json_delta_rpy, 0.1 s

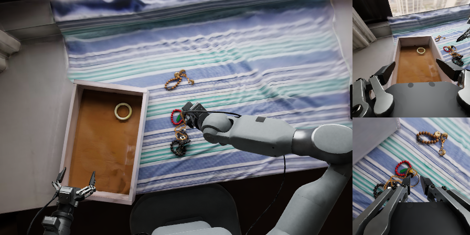R 450 -104 87, 28 18 -94, 60 -80 2, 27. L 298 326 243, 77 -23 -59, -27 -96 1, 100. Camera 337 -35 1328, 8 -1 -100, -15 -99 0

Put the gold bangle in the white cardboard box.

{"right": {"position": {"x": -3.3, "y": -9.8, "z": -4.4}, "rotation": {"roll": 0.0, "pitch": 0.5, "yaw": -0.8}}}
